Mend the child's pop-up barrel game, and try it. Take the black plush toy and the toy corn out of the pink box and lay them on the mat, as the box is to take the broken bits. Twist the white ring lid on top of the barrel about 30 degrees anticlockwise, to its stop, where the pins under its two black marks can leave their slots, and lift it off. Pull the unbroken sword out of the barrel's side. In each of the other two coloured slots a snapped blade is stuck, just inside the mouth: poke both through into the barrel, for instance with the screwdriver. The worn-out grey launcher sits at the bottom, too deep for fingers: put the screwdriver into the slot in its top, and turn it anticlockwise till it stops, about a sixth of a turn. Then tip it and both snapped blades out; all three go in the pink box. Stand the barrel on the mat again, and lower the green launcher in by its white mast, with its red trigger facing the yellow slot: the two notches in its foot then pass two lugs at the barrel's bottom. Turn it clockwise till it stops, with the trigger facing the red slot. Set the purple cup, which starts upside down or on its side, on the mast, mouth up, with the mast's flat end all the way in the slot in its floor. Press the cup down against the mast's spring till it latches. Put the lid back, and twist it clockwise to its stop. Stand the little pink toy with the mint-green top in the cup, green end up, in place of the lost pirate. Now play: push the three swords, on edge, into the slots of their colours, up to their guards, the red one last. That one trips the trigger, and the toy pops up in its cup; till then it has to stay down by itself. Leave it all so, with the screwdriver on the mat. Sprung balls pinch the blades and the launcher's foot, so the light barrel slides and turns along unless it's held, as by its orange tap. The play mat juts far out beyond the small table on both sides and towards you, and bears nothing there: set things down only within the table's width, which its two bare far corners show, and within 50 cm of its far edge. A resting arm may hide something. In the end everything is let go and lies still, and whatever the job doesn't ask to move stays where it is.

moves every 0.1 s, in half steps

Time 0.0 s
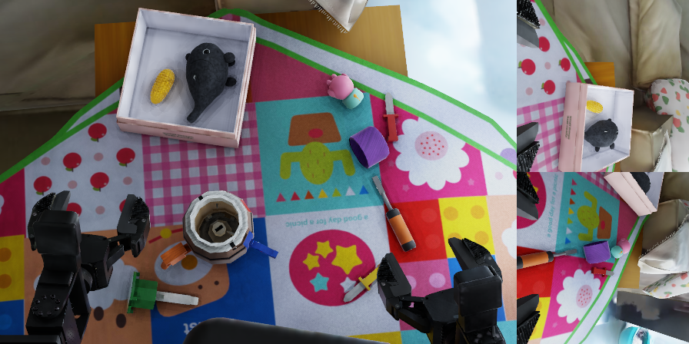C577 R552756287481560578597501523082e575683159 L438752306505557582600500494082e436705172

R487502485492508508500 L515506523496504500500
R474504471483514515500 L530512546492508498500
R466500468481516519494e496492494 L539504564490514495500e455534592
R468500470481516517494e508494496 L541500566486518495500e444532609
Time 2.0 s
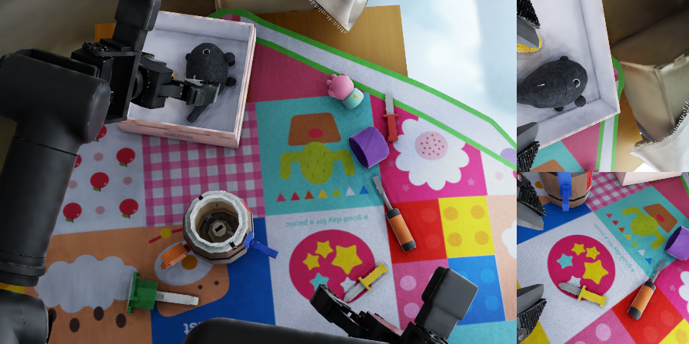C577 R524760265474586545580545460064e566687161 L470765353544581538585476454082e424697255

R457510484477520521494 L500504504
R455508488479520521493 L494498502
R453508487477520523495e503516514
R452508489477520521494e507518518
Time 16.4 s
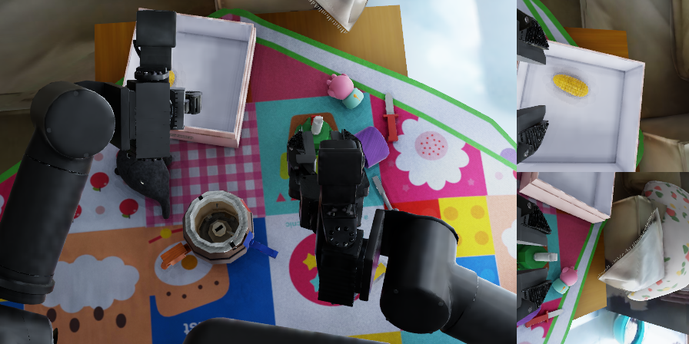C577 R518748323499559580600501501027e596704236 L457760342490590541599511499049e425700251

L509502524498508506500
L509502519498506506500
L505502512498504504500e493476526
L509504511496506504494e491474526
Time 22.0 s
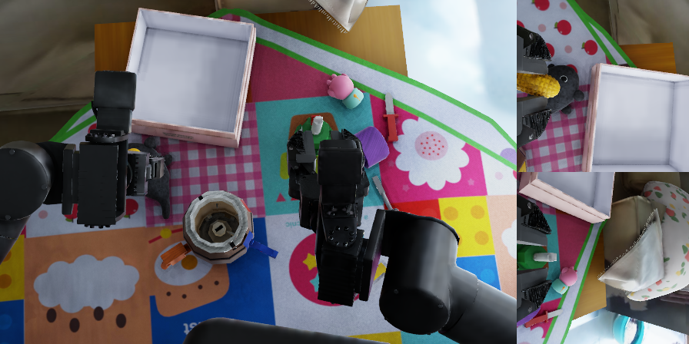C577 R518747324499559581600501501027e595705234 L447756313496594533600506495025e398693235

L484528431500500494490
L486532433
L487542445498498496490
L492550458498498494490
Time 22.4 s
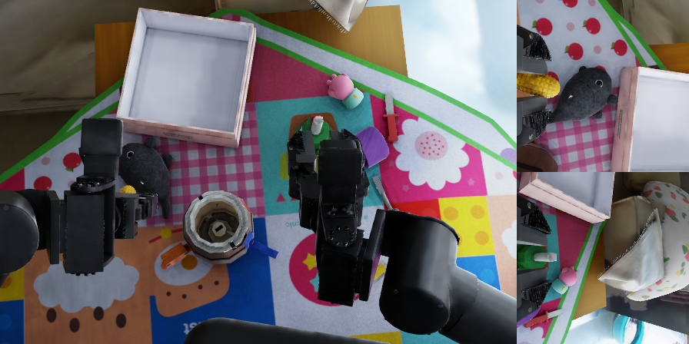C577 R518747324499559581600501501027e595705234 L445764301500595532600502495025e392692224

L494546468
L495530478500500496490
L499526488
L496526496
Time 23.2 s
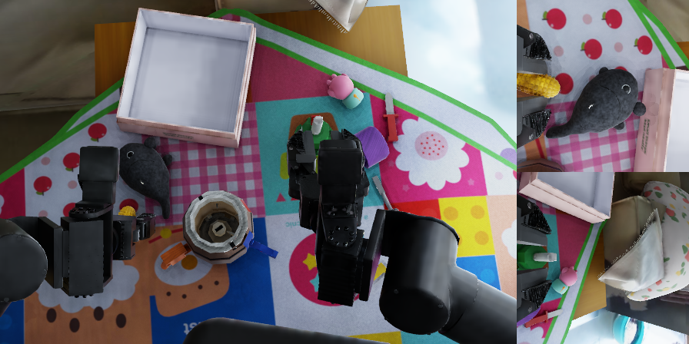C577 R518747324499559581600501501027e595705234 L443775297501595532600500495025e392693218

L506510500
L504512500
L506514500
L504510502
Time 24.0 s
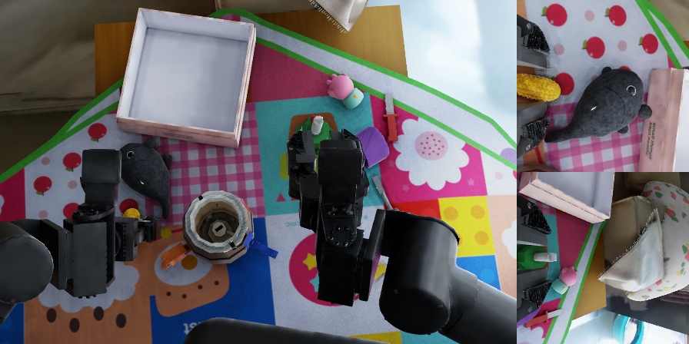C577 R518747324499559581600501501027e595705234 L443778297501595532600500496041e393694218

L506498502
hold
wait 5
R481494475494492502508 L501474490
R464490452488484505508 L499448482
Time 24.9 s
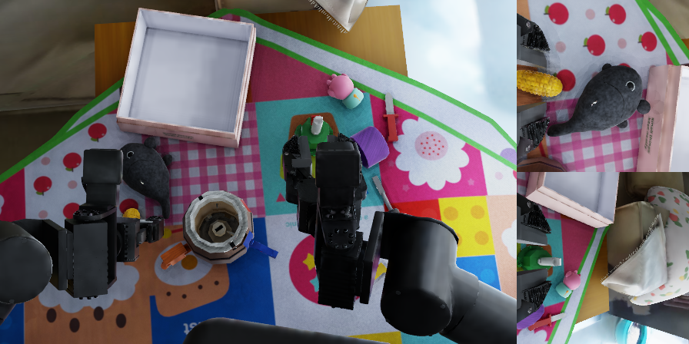C577 R516747320495562578600502505031e595705234 L444775296502595532600500496042e392693218

R474490465492488506507 L497460488
R474492465492488504514 L492468496504506498500
R461492450486482501512 L490460495508512494500
R457488448486478501509e492506498 L486454499510512495500
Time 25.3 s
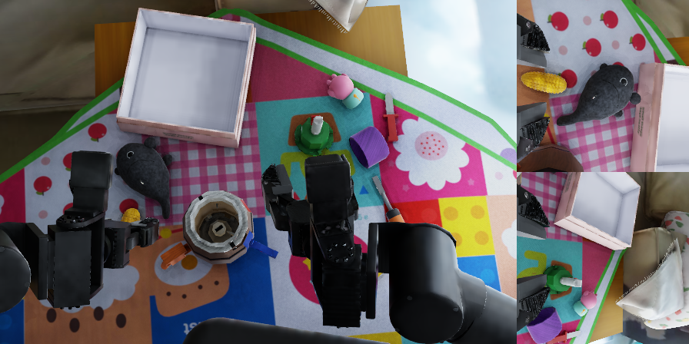C577 R508746311485569571599505516044e596704234 L444766295507593535599497490042e387687215

R452486453488478501514e484508501 L486464499514516495500
R450490453486478499512 L488470499516520493500
R456490462488480497509 L486476495514518495500
R452492465490478495514 L489478489516520495500
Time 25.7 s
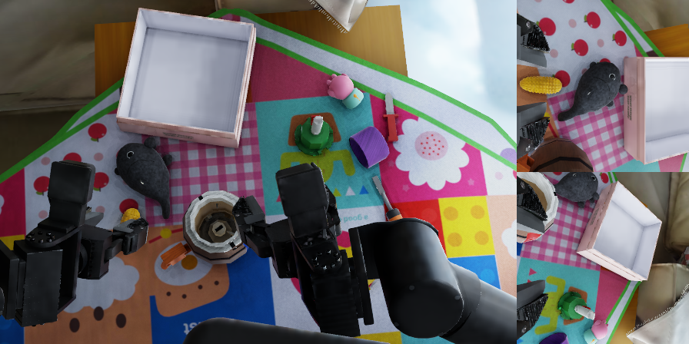C577 R499744301475575561595507531057e592706237 L443760295517588544597493476042e379676210

R444496461488474493511 L495480480519524491500
R455498472490480493508 L493488478512518495500
R455500480491480489514e446510535 L498492470512520495500
R445506473489474483511e429508548 L506488464519526491500
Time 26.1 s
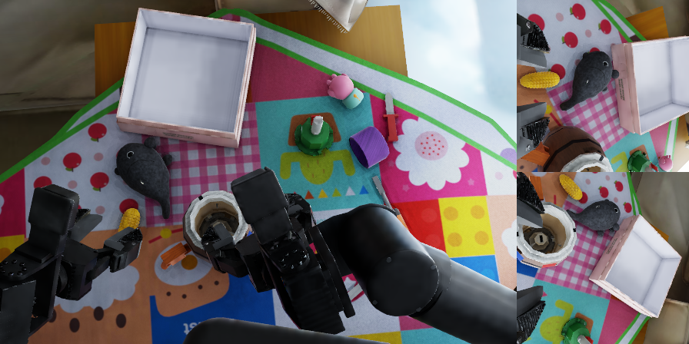C577 R488744293471582549589504546070e583707244 L443756292530580552591491460042e373661207

R459502484493480490509 L500498466510518495500
R470504494495486490510 L506504458510520495500
R470508492495486488507 L514498459519526489500
R476504495496490492505e484482545 L515508447519530489500
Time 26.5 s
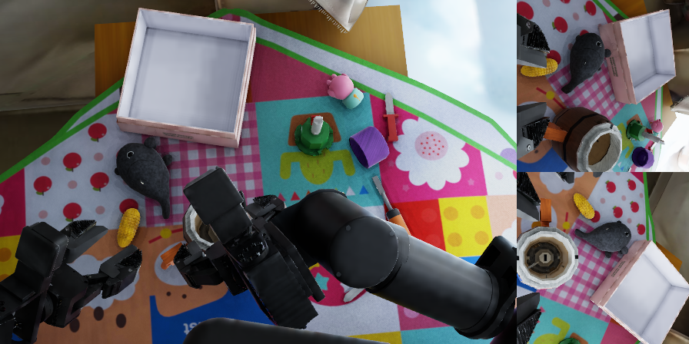C577 R481744291471586542584501555080e574707251 L445754287543572555584491447042e371650209

R496504502e510478537 L519514447519530491500
R504502506 L524516457521530489495
L528518467519528489495
L517514481510516493500
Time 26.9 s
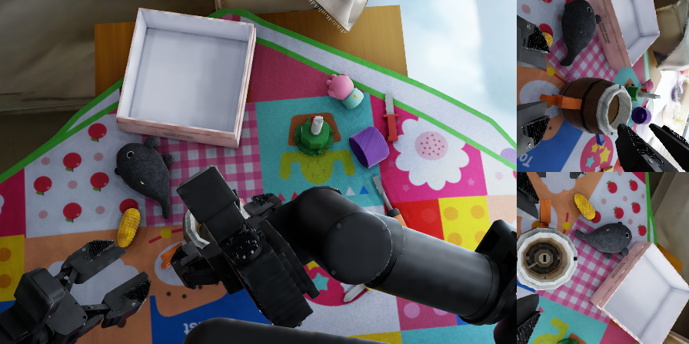C577 R481745291472587541583500556082e575705256 L451757278561559553569494428039e372655205

Re517482523 L516510493510512495500
Re519478527 L520510499512514495500
L520510501510512495500
L516506503510510495500e515542473
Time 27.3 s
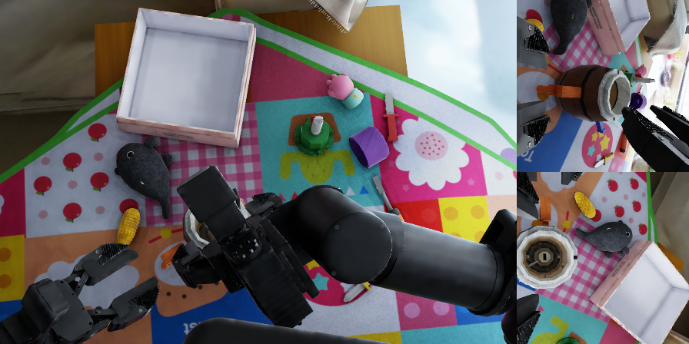C577 R481745291473587541583500556082e576703258 L454759277567554551562497422038e374661201

L510504503508508496500e513532479
Re515480523 L508506502506506496500
Re517476527 L510506505506508496500
L512506507506508496500
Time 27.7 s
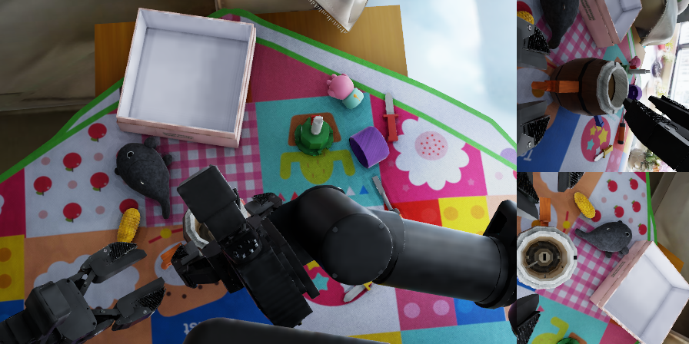C577 R481745291472587541583500556082e578701261 L457760277572549549557499418038e376668197

L510504507506506498500
L506502504
Re509486515
Re509488513
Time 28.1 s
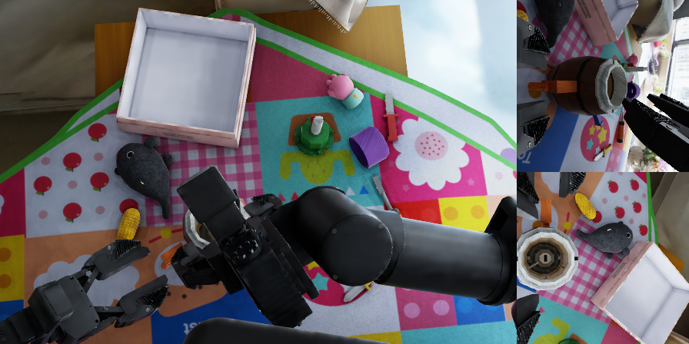C577 R481745291472587541583500556082e578700262 L458761278573548549556500417038e378671196

hold
hold
hold
R496514506 L512506507
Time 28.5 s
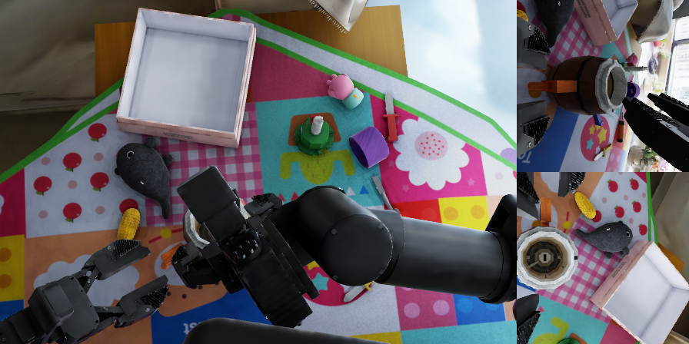C577 R480745291472587541583500556082e578699263 L458761278573548549555500417038e378671196

R493526512 L521512511
R495528514 L523512513
R495522510 L517510511
R496518508e503492510 L513508511
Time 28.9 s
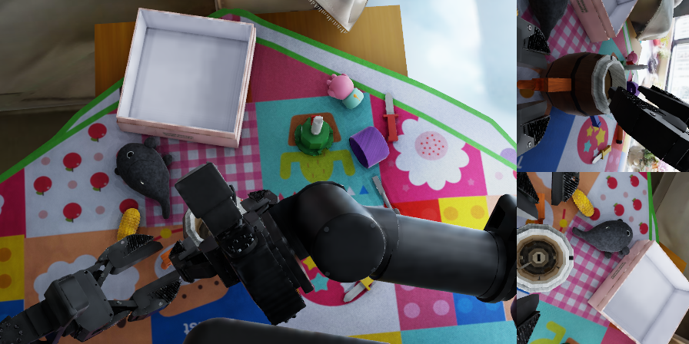C577 R479749293472587541583500556082e578699263 L462763280573547549555500417038e380676196

R498516508e503490512 L512508509
R499514510 L512508509
R500514508 L510508507
R498514508 L510508507
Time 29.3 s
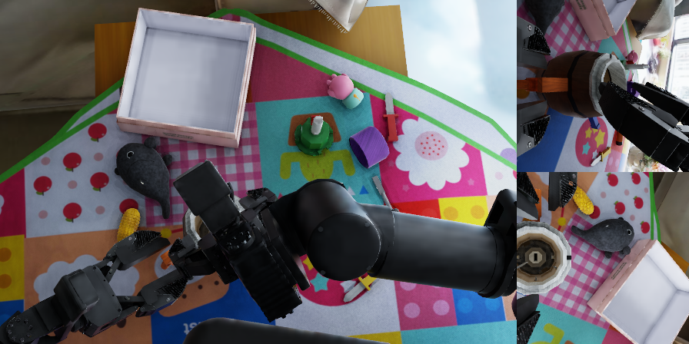C577 R479752295472587541583500556082e578698264 L465765282573547549555500417038e382679196

R496510506 L506506504
R498506504 L504504502
Re505490510
R500502502500500502460e505488512 L500502500500498500463
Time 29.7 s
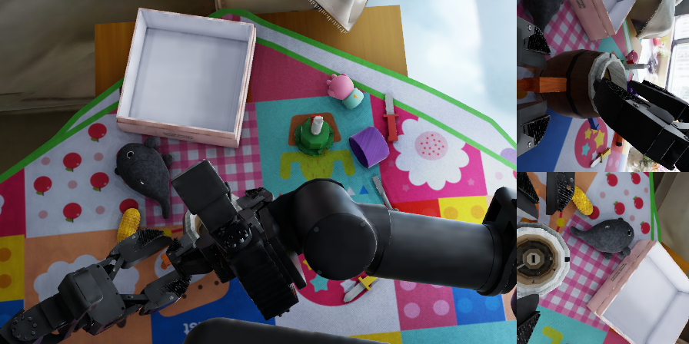C577 R478753295472587541583501556081e577698265 L466765283573547549555500417033e383680196

R502502502502500500460 L500502500500498500463
R502500502502500500460 L500502500500500500473
R500502498500500500460 L500502500500500500486
R500502500500500500460 L500502498498500500485
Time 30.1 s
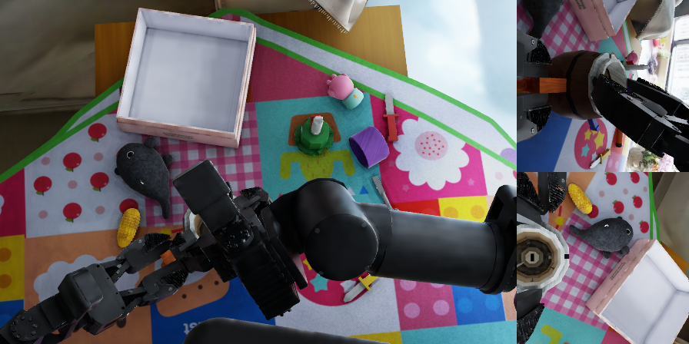C577 R478753295472586542583500556072e578697265 L466765283573547549556501417016e383680196

R500500500500500500460 L500502498498500500485
hold
hold
hold
R498500498500488500490
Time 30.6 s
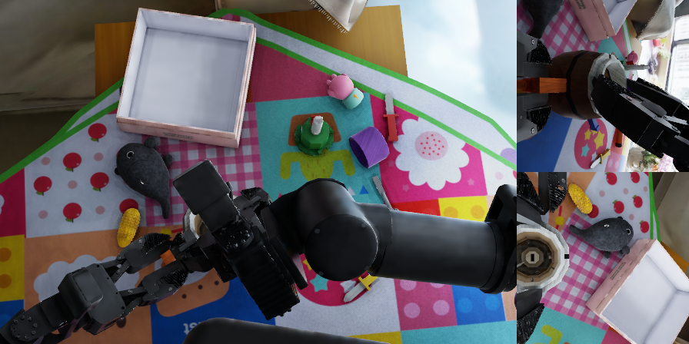C577 R478753295471586541582500557072e578696266 L466765283573547549556500417016e383680196

R498500498500474500490
R498500498500468500490
R498500498500466500490
R496500496500464500490
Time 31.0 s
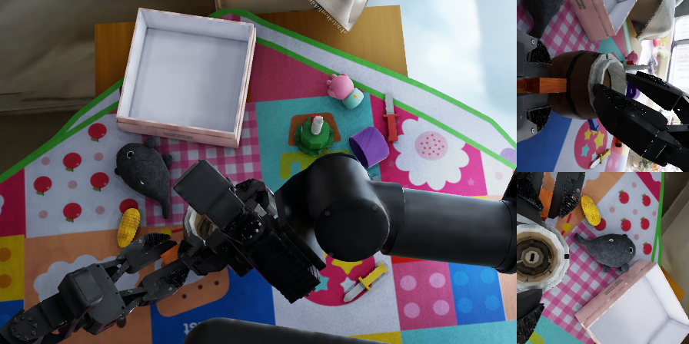C577 R478753295463586535570500572072e581692270 L466765283573547549556500417016e383680196

R496500496500464498490
R498500496500464498490
R498500496500464500490
R498500496500474500490
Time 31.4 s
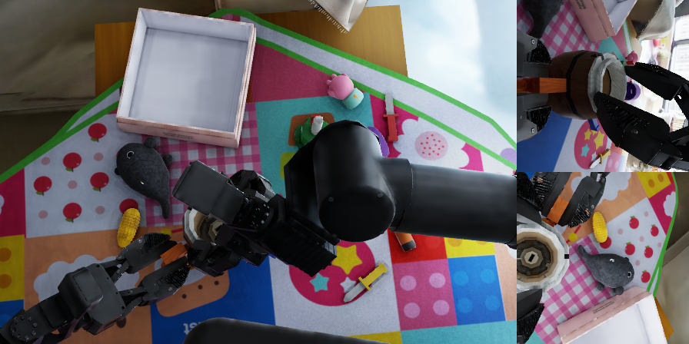C577 R477753294456586524548501588072e582686275 L466765283573547549556500417016e383680196

R500500498500482498490
R500500498500490498490
hold
hold
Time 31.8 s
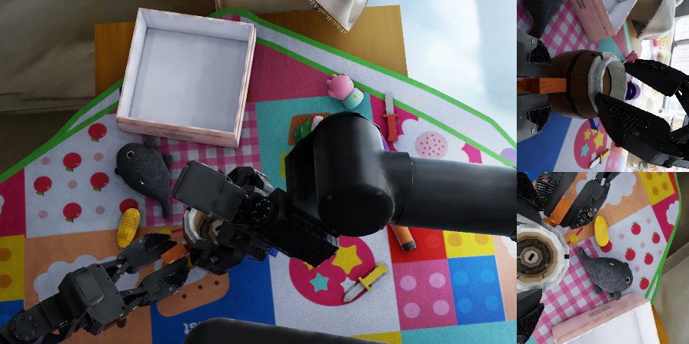C577 R477753294454587521542500591072e582684277 L466765283573547549556500417016e383680196

hold
R502480498500502500490
R502460498
R507454528500510502490 L496502504
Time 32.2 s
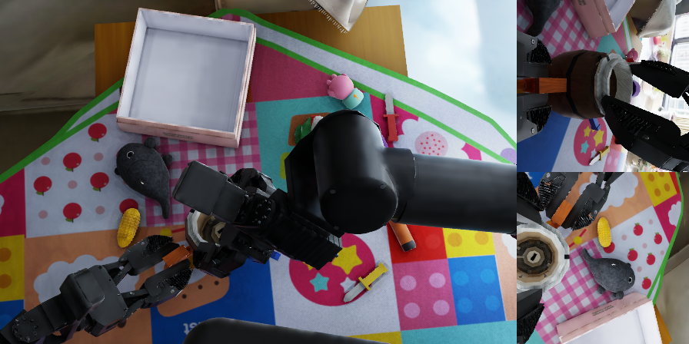C577 R478750293456587520543501590072e582683277 L467765282574547548555499417016e383680196

R513462561502516504490 L494500506
R519480563504516502490 L494500506
R521488561502514500490 L496500504
R524492567500512500490 L496500504
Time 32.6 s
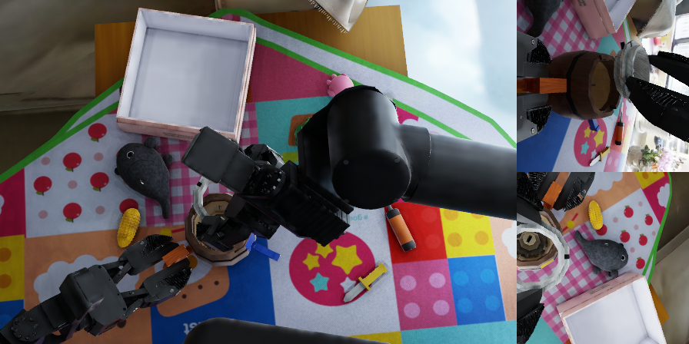C577 R481747303457587523550501587072e584680279 L466765282574547549555499417016e383680196

R530490582502514500490 L496500502
R519492555504510500490e506498498
R519494553502508500490e504500498
R523500561500508502490
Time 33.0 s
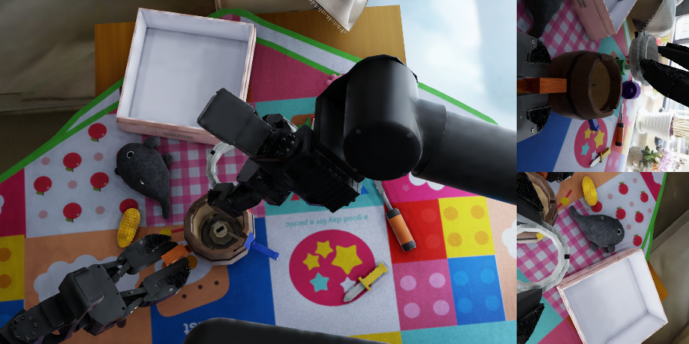C577 R486746314458587526554501584072e585678279 L466765282573547549556500417016e383680196

R530498580502512502490
R521496553502510500490
R519498555502508500490
R523504565502508502490
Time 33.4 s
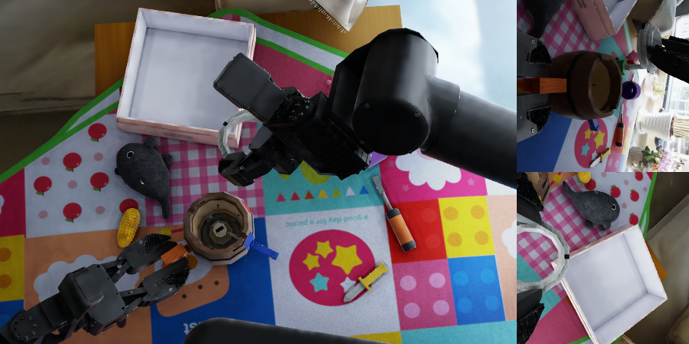C577 R490747325459587528558501582072e586676280 L466765282573547549556500417016e383680196

R532506580502512500490
R521502549502508500490
R519508549502508500490
R521518559500508500490
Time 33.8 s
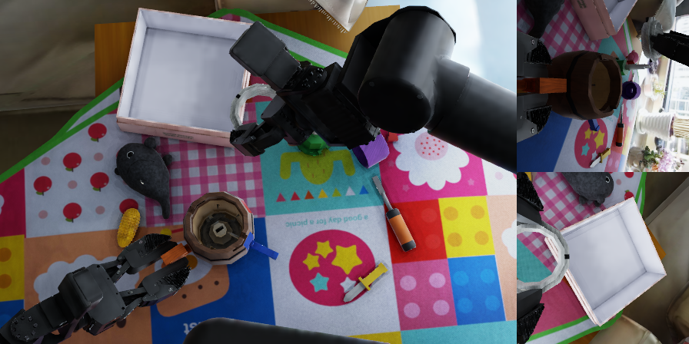C577 R495749335461587530561501579072e586675281 L466765282573547549556500417016e383680196

R532522574502512500490
R518510547502508500490e492506500
R518520541502508500490e488510499
R515532549500508502490
